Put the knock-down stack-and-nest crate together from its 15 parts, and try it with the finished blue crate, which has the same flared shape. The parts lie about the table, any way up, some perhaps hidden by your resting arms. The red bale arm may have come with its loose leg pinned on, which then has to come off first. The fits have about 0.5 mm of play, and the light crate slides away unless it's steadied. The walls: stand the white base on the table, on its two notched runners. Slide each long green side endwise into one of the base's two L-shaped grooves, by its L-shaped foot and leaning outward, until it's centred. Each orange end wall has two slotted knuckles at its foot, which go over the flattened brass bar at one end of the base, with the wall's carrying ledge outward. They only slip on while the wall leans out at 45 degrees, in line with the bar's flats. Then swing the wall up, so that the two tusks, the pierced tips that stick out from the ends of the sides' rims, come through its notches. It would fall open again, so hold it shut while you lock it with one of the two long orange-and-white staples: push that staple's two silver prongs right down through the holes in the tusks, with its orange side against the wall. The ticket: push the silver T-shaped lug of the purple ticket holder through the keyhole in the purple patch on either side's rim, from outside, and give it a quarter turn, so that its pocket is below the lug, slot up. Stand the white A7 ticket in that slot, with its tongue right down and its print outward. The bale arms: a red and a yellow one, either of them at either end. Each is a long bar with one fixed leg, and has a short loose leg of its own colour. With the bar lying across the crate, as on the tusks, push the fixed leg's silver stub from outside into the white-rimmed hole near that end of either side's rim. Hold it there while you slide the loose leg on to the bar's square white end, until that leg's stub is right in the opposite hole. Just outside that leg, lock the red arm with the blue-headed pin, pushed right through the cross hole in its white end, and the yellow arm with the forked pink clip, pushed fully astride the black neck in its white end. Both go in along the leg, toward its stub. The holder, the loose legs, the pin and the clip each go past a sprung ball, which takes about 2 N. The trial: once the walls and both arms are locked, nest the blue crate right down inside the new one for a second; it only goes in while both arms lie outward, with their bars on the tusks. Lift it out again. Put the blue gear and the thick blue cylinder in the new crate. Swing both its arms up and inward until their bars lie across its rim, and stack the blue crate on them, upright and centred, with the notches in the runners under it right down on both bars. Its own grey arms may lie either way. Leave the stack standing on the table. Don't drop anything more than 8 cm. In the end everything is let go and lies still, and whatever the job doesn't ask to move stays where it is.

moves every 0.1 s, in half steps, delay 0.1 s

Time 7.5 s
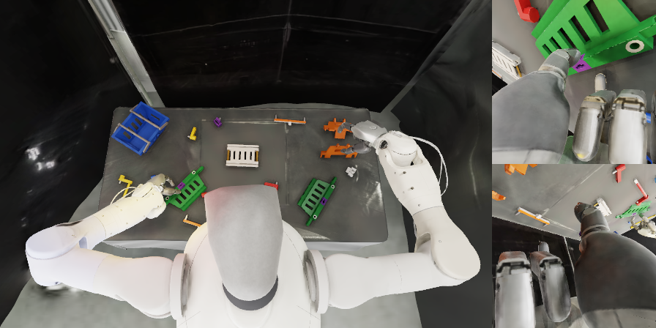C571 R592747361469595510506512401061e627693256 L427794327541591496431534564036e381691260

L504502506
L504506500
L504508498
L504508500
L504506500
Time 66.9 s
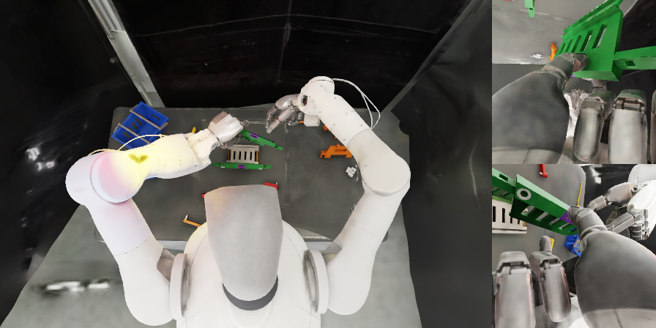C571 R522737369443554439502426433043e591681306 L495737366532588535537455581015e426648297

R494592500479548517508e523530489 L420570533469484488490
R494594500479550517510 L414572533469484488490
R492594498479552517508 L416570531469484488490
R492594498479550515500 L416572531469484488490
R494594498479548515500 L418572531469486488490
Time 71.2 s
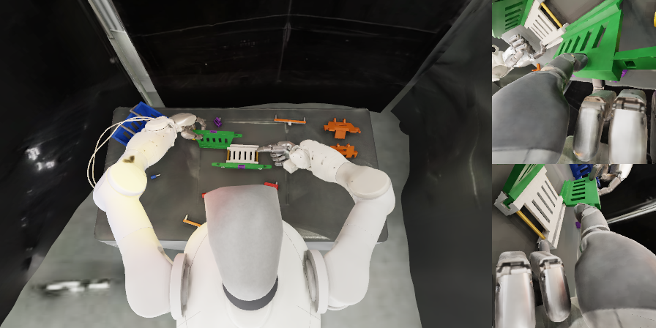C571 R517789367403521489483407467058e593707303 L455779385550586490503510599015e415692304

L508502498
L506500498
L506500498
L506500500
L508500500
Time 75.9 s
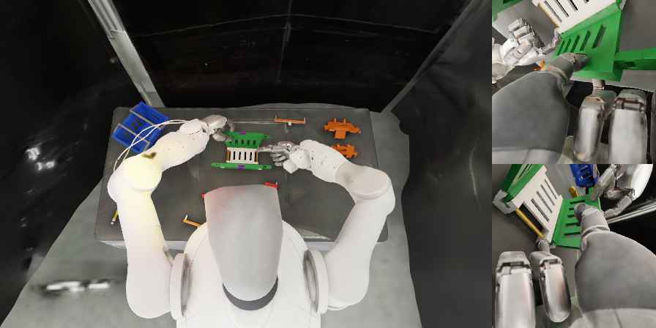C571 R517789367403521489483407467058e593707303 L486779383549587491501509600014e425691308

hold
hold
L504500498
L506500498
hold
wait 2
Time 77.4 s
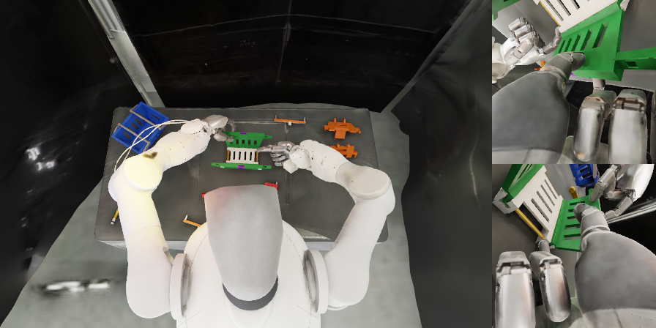C571 R517789367403521489483407467058e593707303 L487779383550586491501509600020e425691308

L500500500500500500516
L500500500500500500508
hold
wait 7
R512488499 L494488502
R522476497 L490478501
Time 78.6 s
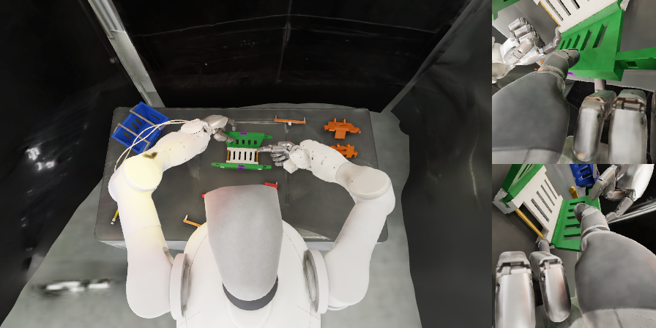C571 R518787367403521489484407467058e595706302 L487778383550586491501509600034e424690308

R534470500500496496500 L486466503
R540468498502494496500 L482462503
R550474501507486488491 L484468505
R560486502511478479491 L488476503
R570492506516468471487 L492484502
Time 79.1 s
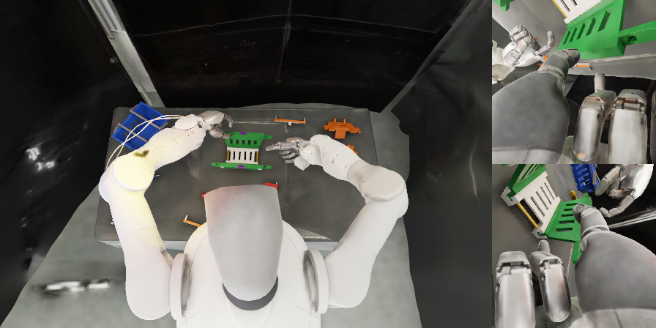C571 R529781367407531479479410461052e599700301 L483770383550586491501509600034e421685307

R578498507518460463491 L494492502
R578498509520458461487
R578498509518458463491
R578498509518458463488
R576498509520458463490
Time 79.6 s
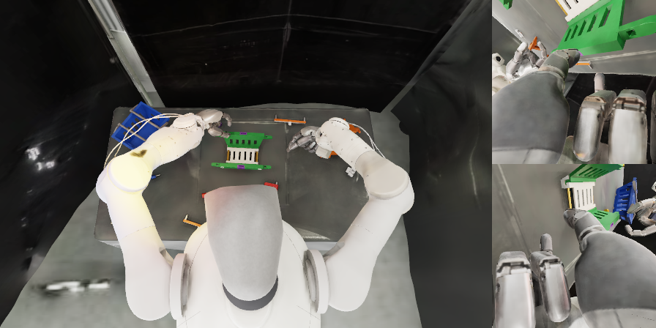C571 R551781368439566456471430435025e599691302 L483769384550586491501509600034e420684306

R576498507520458463500
R578498507520458461500
R578498507520456461500
R576498509518456463500
R576500509518460465500
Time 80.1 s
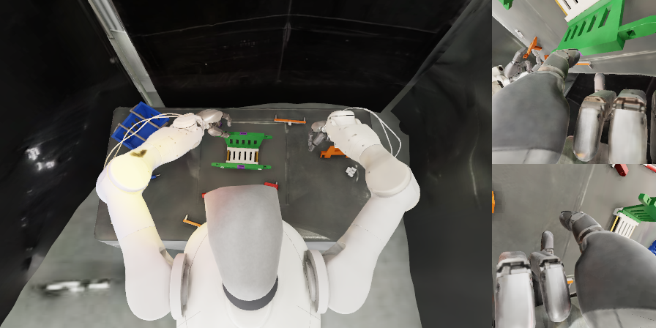C571 R571781369483587454480451415021e598685302 L483769384550586491501509600034e420684306

R572500506520460465500
R560498504516466471500
R548498505511474477500
R532500504509484485500
R518498503504490492500
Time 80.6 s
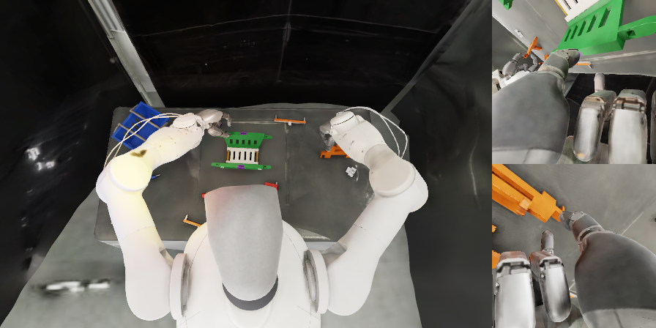C571 R587781370521592468498467406021e598679301 L483769384550586491501509600034e420684306

R514498503504494494500
R510500501504496496500
R506500500
hold
hold
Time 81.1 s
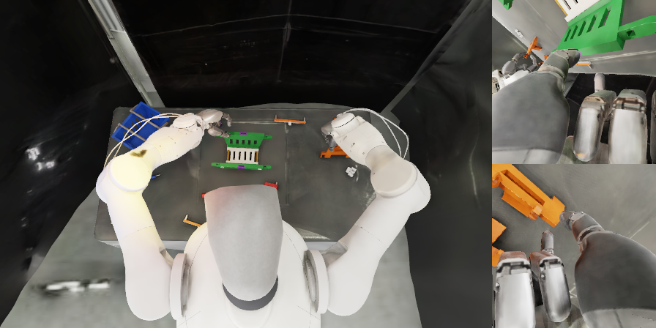C571 R589781371526592471501470405021e599679301 L483769384550586491501509600034e420684306

hold
R502508500
R504514498
R504514496
R502512498
R502512498
R502512498498500498500
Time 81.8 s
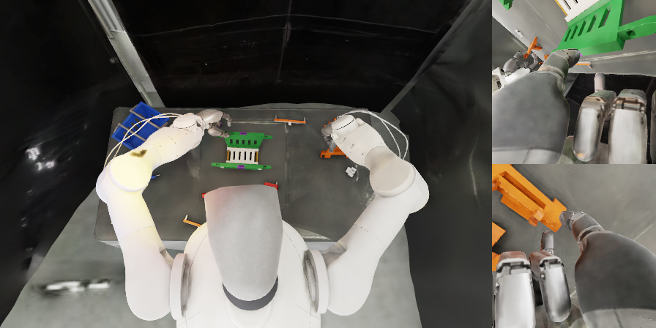C571 R590784370526592471501470405021e599680301 L483769384550586491501509600034e420684306

R502510500
R502510498
R502508498
R502506498
R500506498
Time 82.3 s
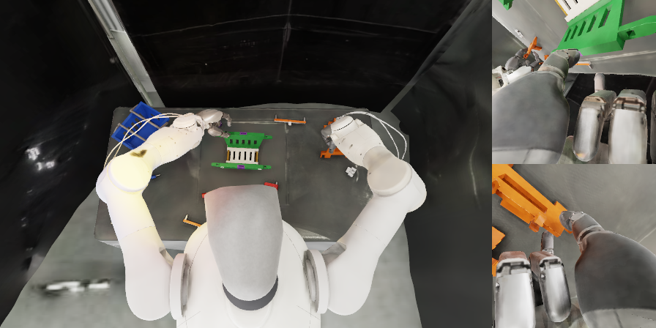C571 R591786370527592471501469405021e598682302 L483769384550586491501509600034e420684306

R500508498
R502508498
R502508498
R502508498
R502508498
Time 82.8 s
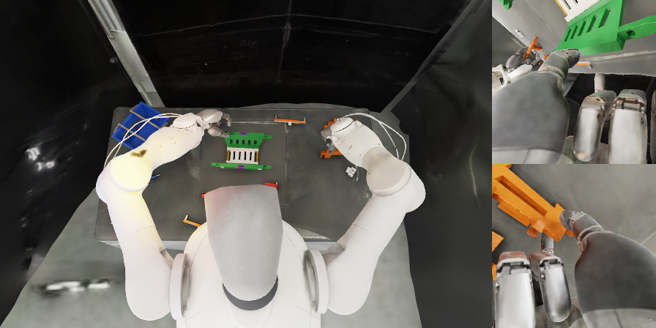C571 R591788369527592470501469405021e598683302 L483769384550586491501509600034e420684306

R502508498
R502508498
R502504498
hold
hold
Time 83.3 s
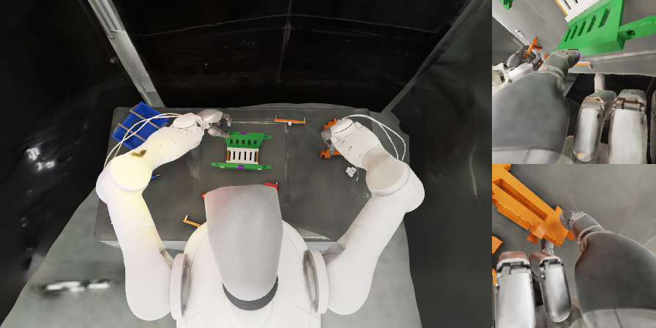C571 R591790369527592470501469405021e598683302 L483769384550586491501509600034e420684306

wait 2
R500502500500500500489
R498502500500500500489
hold
R496500500
R496500500500500500491
R498500500500500500491
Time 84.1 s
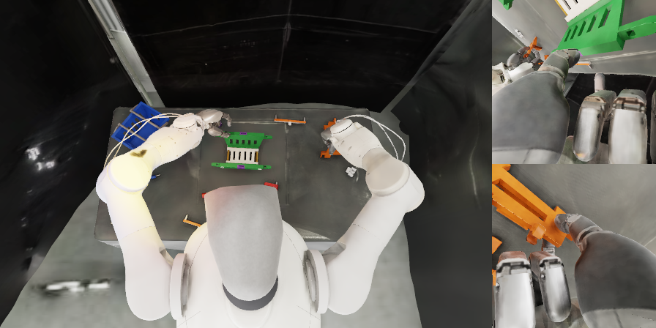C571 R591790369527592471501469405004e598683302 L483769384550586491501509600034e420684306

hold
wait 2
R500488500
R500476500
R502472500
R502482500
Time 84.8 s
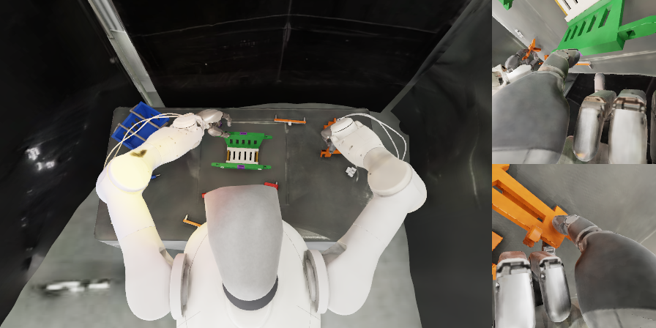C571 R591786369527592471501469405004e599681301 L483769384550586491501509600034e420684306

R502482500
R502476500
R502472500
R502482500
R502494500
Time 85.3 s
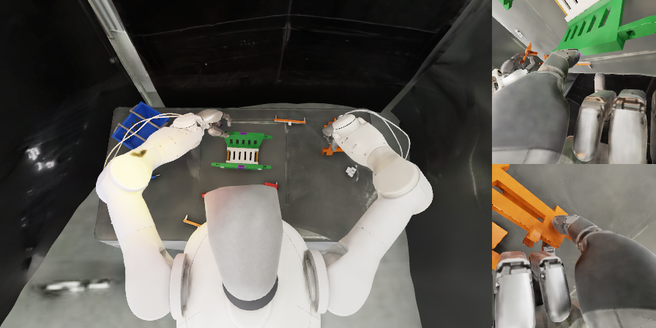C571 R591781369527592471501469405004e600678300 L483769384550586491501509600034e420684306

hold
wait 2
R490494499498502504499 L498488496498494496500
R476490501493506510499 L494476492498490492500
R454480503487510519499 L485454487497482484495
R436472502484512525499 L481440481495474476495
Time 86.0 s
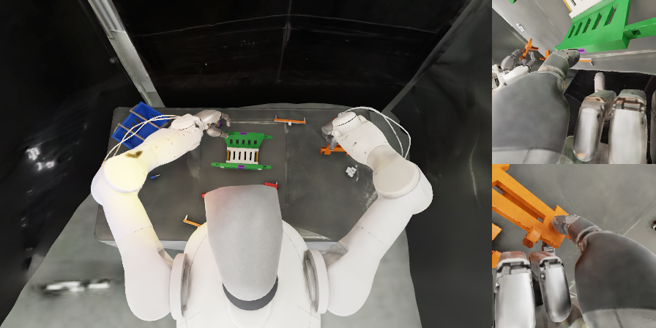C571 R587778369520592466499465406004e599678300 L482765382554584493496511599034e416682304

R418462503480516531499 L477442477494468472495
R406456504474520536499 L476450472492464469500
R400456504474520540499 L474468470490460467500
R396456504474520540499 L474482468490456465500
R396454504474520540499 L476488466488456463500
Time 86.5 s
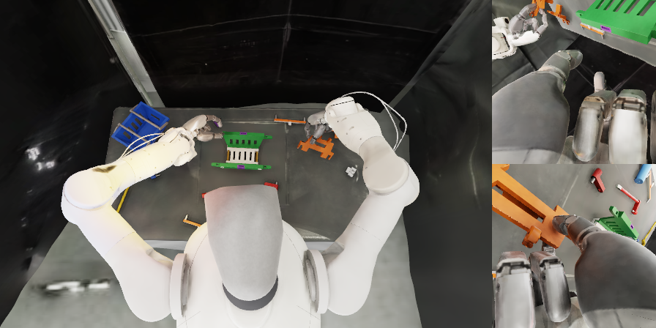C571 R560766370478580444499443418004e593681305 L476752373577562513465525590029e399680292

R396454502474520540499 L480488469486456463500
R398456502472522540499 L486474469484456467500
R398456504472522540499 L490460471484456467500
R398454504474520540499 L495448476482458465500
R396454502474520540499 L500442474480460465500
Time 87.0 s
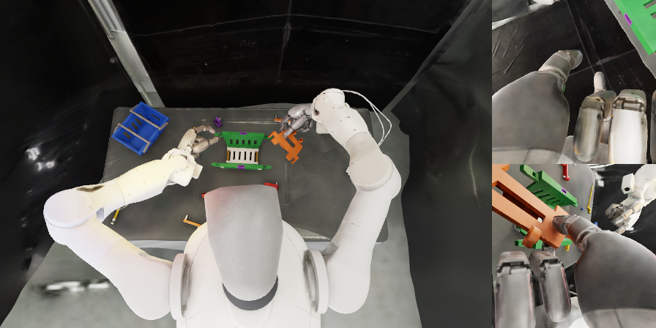C571 R531752371438546436511425435004e586687309 L473743365584538540445554564029e390684282

R398456502474520538499 L505440480482464469500
R398456502474520538499 L509446485482468473500
R406460502474520536499 L516462495485478479500
R414464501476518533499 L522480503491488485500
R434472502482514525499 L523494511496494494500
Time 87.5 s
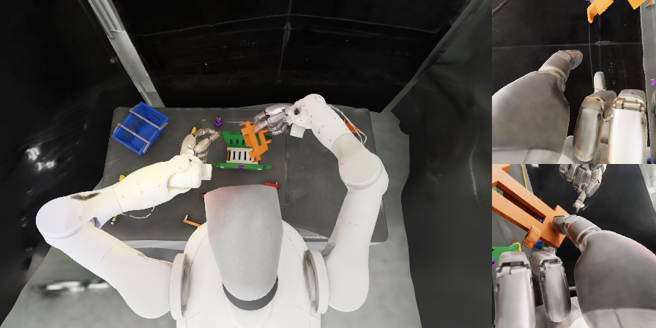C571 R504740372417504444529418451004e582691311 L476731363579526556447574541029e389685280

R450480501489510519499 L523502515
R468488502493506514499 L517502511
R480492501494504508499 L510502507
R486494501496504506499 L504502502
R490496499
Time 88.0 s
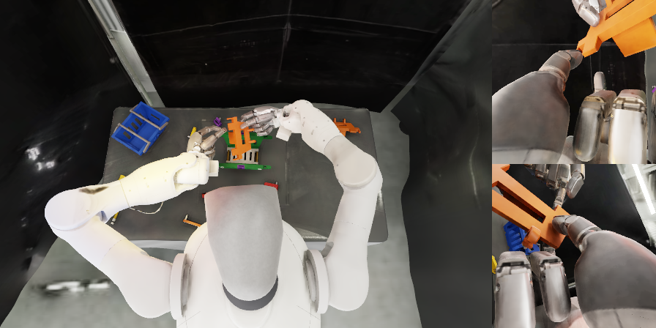C571 R496736373414491450535418455004e580693312 L480731365579526556447575540029e392686284

R494498500
hold
hold
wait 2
L504502504
L510502507500498500500
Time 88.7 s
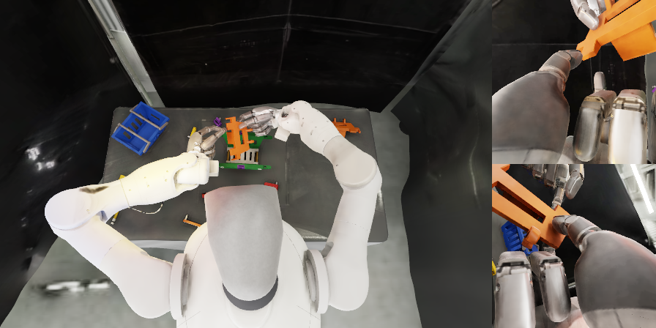C571 R495736372414490450536418455004e579694312 L480731365578526556447575540029e393685285

L512502507e523456525
L512500507502498502500
L510500507
L508502504
L506502504500498502500e515480513
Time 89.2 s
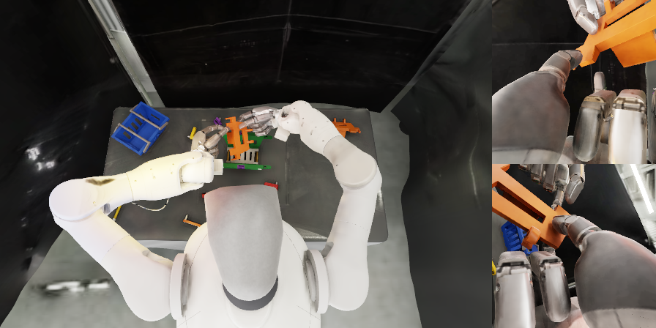C571 R495736373414490450536418455004e579694312 L483732367577526558446574539029e397679289

L506500504e517476513
L508496504
L506502502
L506502504
L506502504e513482511
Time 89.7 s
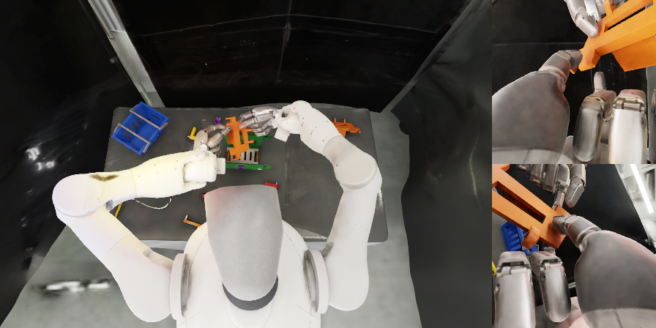C571 R495736373414490450536418455004e579694312 L484732368577527559445574539029e399676292

L506502504e515478511
L508498506
L506502504
L506502504
L506502504e517478511
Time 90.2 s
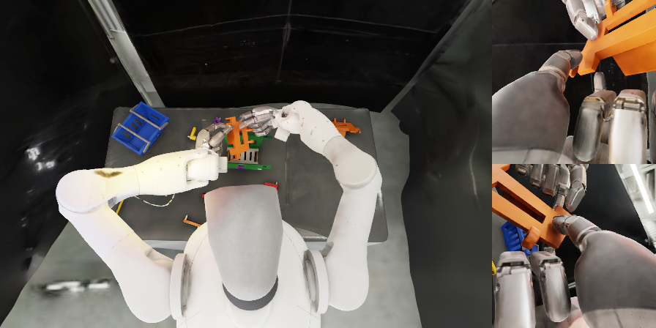C571 R495736373414490450536418455004e579694312 L486733369576527559445574539029e402674293

L504502502500500500487e516478507
L502496500502500502487
hold
hold
hold
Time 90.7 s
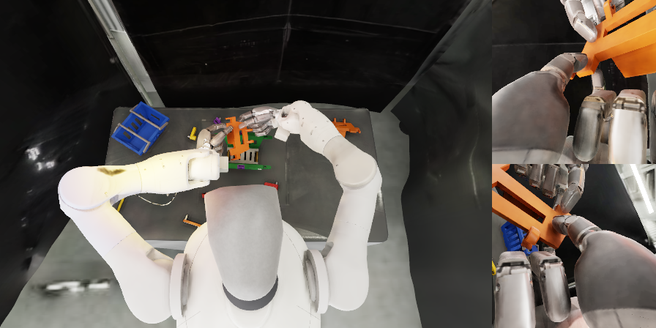C571 R495736373414490450536418455004e579694312 L486733369576527559444573539015e404672295

hold
L500500500500500500486
L500500500500500500485
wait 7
R500500500500500500520
R500500500500500500520
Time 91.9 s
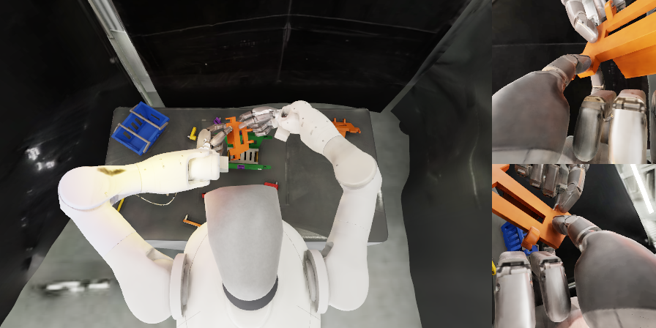C571 R495736373414490450536418455007e579694312 L486733369576527559444573539007e404672295

R500500500500500500512
hold
hold
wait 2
R508500504
R515502509
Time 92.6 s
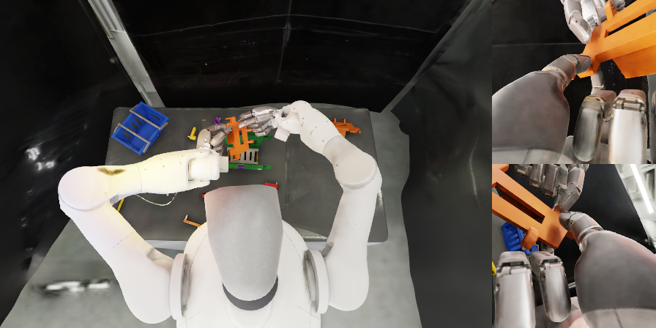C571 R495736373414490450536418455019e579694312 L486733369576527559444573539007e404672295

R516504507
R514504507
R512502507
R510502505
R508502504
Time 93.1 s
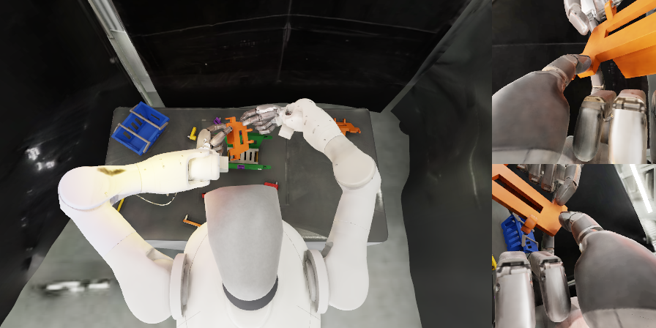C571 R499736375414490450536418455019e579695312 L486733369576527559444573539007e404672295

R508502504
R508502502
R508502502
R508502504e504514498
R506502504e504514498
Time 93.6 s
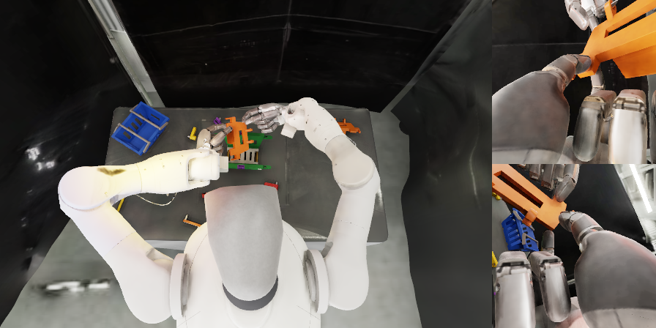C571 R501736376414490450536418455019e579696312 L486733369576527559444573539007e404672295

R508504502
R508504502
R508502502
R506502502
R506502502
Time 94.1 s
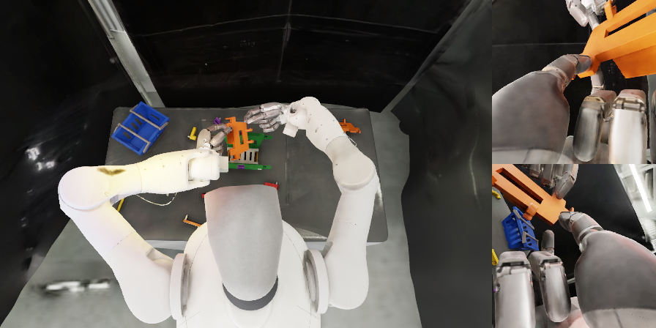C571 R503737377414490450536418455019e579697312 L486733369576527559444573539007e404672295

R506502502
R506502502
R506502502
R504502502
hold
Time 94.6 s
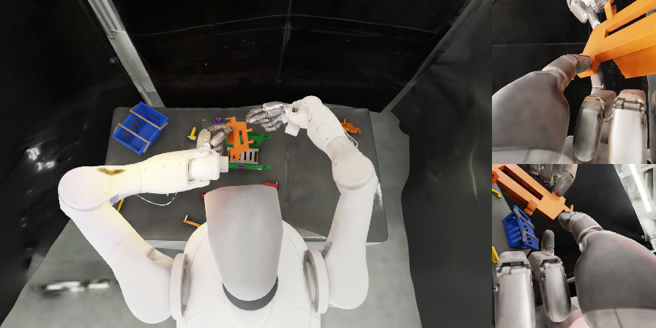C571 R505737378414490450536418455019e579698312 L486733369576527559444573539007e404672294

hold
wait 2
L492510504496500502496
L482522505492500504496
L465536508485500509496
L453550511481500513496e520460503
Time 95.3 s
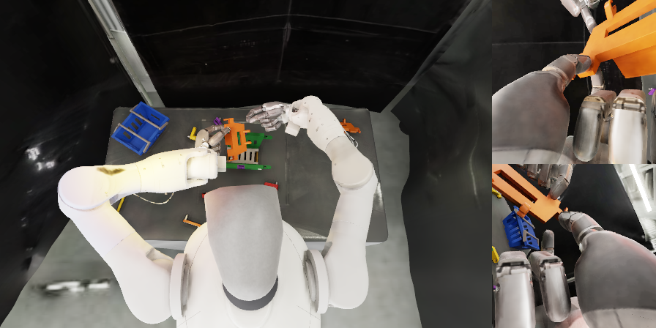C571 R505737378414490450536418455019e578698312 L482739370575534557441574533007e405669295

L441562514477498515496e528458508
L431570516471498518496
L427574516471500520496
L427574518471500518496
L433574516471500516496
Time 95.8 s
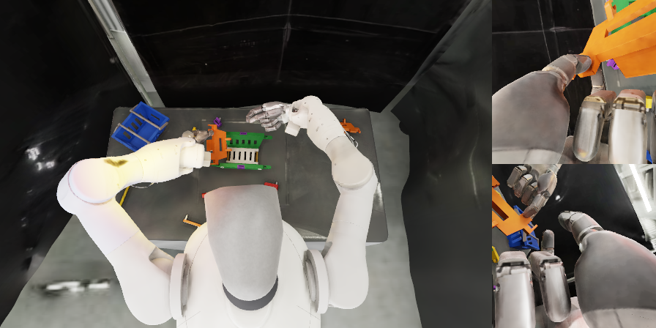C571 R505737378414490450536418455019e578698312 L463758375567559545429570513007e412664298

L439576512473500516496
L455566509479500515496
L472558506485500511496
L498544504492500506496
L516532499494500504496
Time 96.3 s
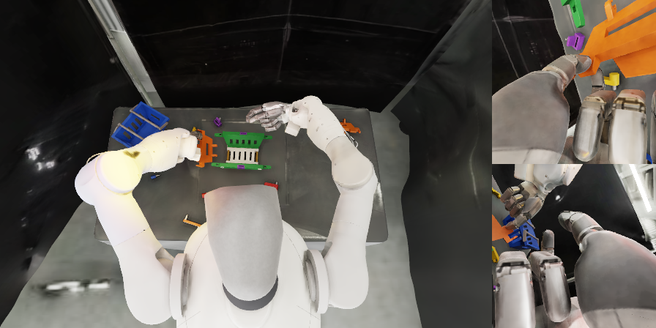C571 R505737378414490450536418455019e578698312 L453775377559573533422563501007e420668304

L528526498
L536522498
L532518498
L526516500
L518510499
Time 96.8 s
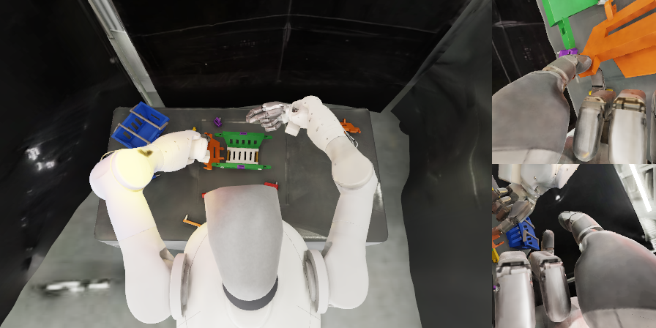C571 R505737378414490450536418455019e578698312 L461780377559574532421562500007e424673307

L510506499
L504502500
hold
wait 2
L498500504
L496500504500498502496
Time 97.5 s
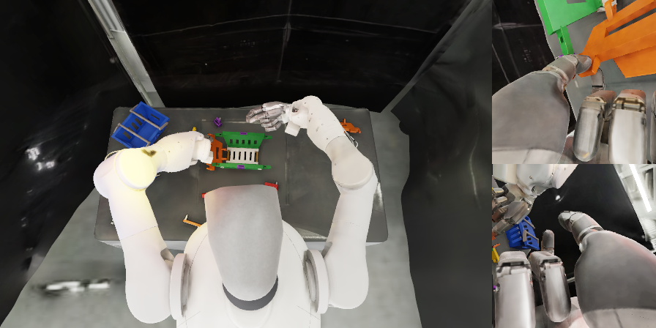C571 R505737378414490450536418455019e578698312 L462781377558574533421562500007e425674307

hold
hold
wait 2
L504504500
L508506500
L506506498
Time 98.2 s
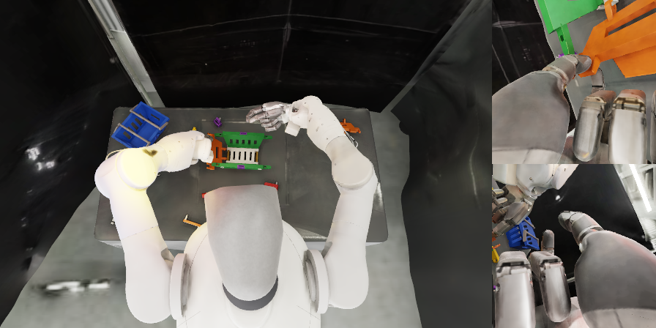C571 R505737378414490450536418455019e578698312 L462782377558575533421561500007e426674308

L502504498
L502502498
hold
L502502500496502500496
L504502504494504500496
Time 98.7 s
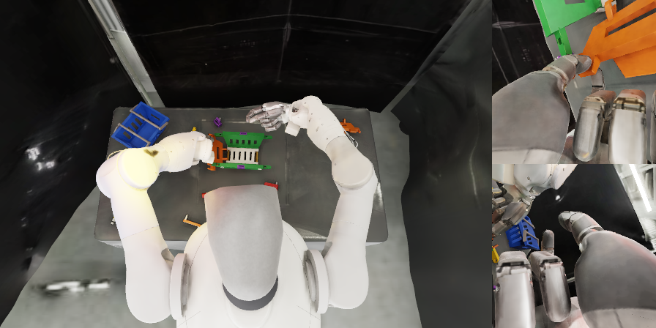C571 R505737378414490450536418455019e578698312 L463782377558575532421561499007e427675308

L506502506494506500496
L506504506494508500496
L504504506494508502496e528496508
L504504504494506502496e530494508
L504502502
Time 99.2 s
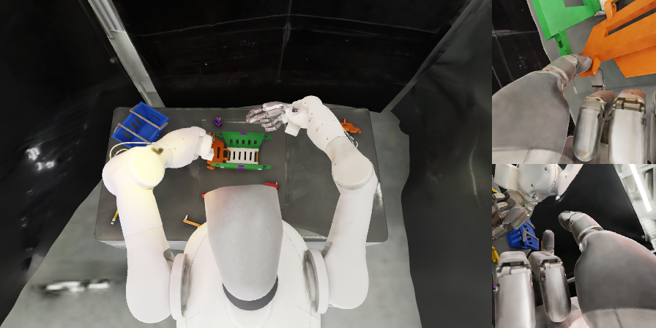C571 R505737378414490450536418455019e578698312 L464783379559577525421561501007e431675309

L504504500
L506506498
L506508498496502500496
L506508498
L506508496e520498503
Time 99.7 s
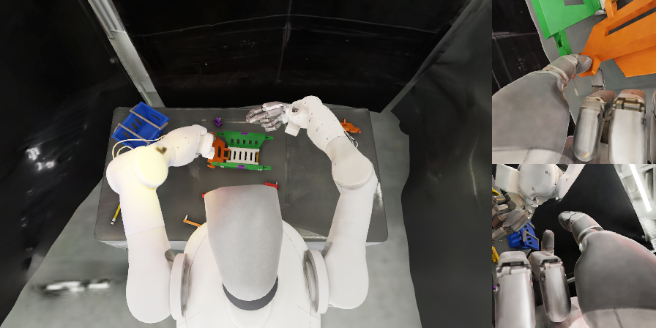C571 R505737378414490450536418455019e578698312 L465783380559577524421561501007e433675310

L506508494e520498503
L508506496
L508506498
L506508496
L504506496
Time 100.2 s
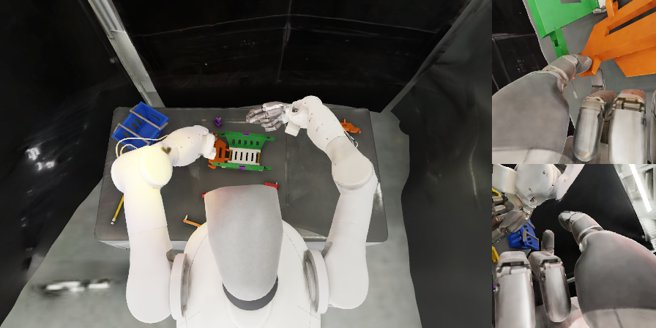C571 R505737378414490450536418455019e578698312 L466785379559577524421561501007e436675310

L502504496
L502504496
L502504496
L504504496
L504504496
L502504494
L502504494
L502502496
L502502496
L502504494
L502504496
L502502496
L498498498
L492494500
L490490501500500500496
L490488503
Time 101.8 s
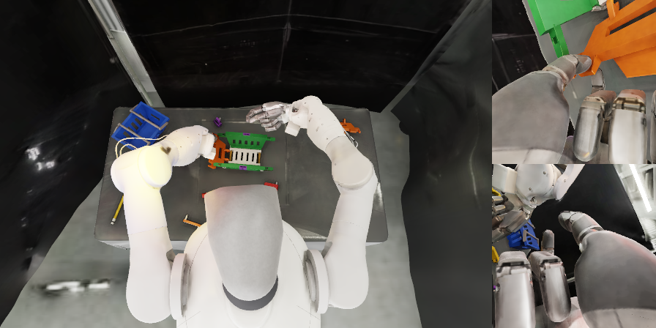C571 R505737378414490450536418455019e578698312 L465784379560577523421561501007e435675310

L494492504
hold
hold
hold
hold
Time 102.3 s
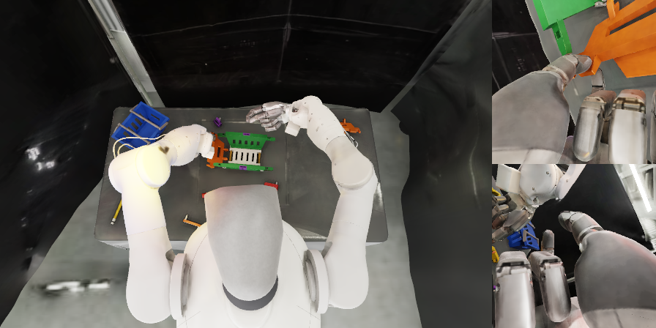C571 R505737378414490450536418455019e578698312 L464783379559577523421561501007e434674310

hold
L500496496508496498496
L501490490516494499496
L501488490516492499496
L500488492518492499496
L500494494510496501496
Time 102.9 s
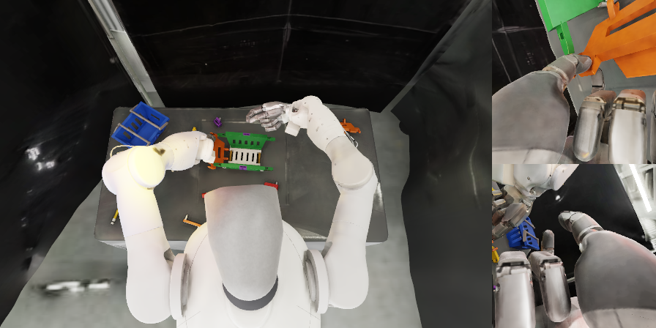C571 R505737378414490450536418455019e578698312 L465781378559574534421561504006e431673309

hold
hold
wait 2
L504504500
L506508498
L504506496
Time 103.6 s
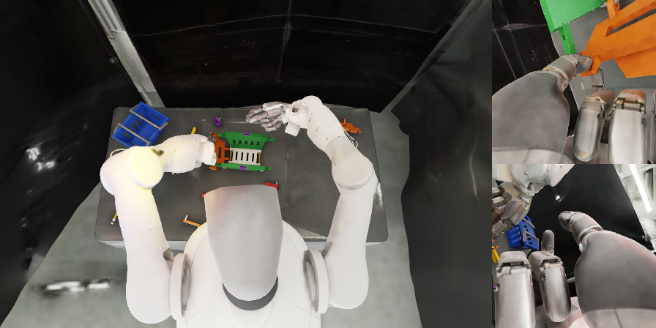C571 R505737378414490450536418455019e578698312 L465781377558573537421561505006e430673309

L502502498
L502502498
hold
L504502502498504500496
L504504504494506500496
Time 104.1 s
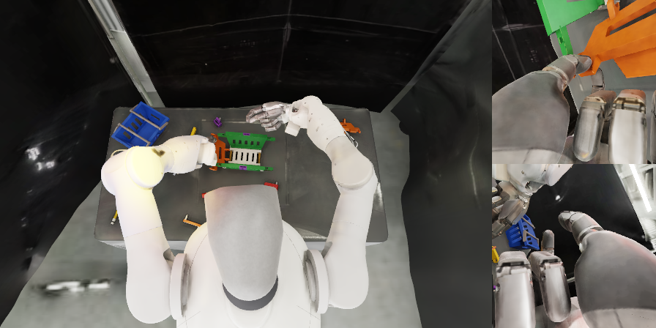C571 R505737378414490450536418455019e578698312 L466782377558573536421561505006e431673309

L504504504494506502496
L506504506494506502496
L506504506494506500496
L504504504494506500496
L502504502
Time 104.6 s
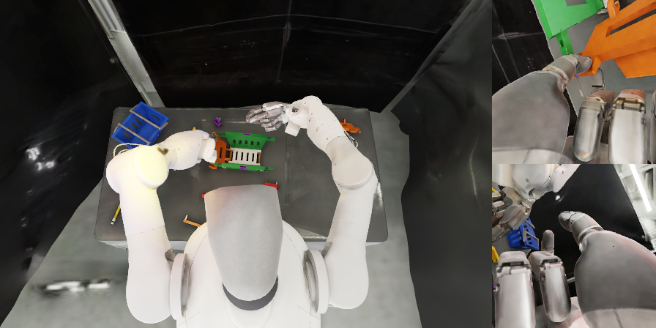C571 R505737378414490450536418455019e578698312 L467783379560575529421561506006e434673310

L504506500
L504506498
L504506496
L506508496
L508510496
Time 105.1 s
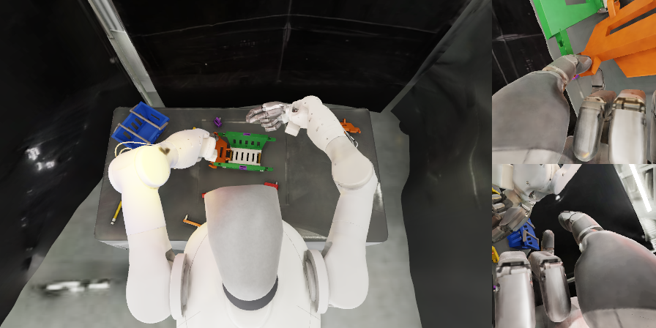C571 R505737378414490450536418455019e578698312 L467783379560575528421561506006e435674310

L506510496
L506506498
L506506496
L506508496
L504506496
